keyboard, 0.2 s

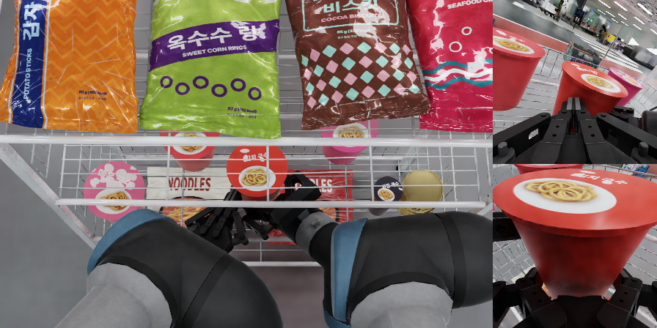R 27 1270 374, -57 52 64, 75 -1 67, 78. L -25 1204 332, 41 20 89, 86 -41 -30, 1. Camera 770, 0 95 32, 100 0 0

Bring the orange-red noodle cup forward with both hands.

R> d1 f3 s15 x14 L> d2 f3 s15 x1
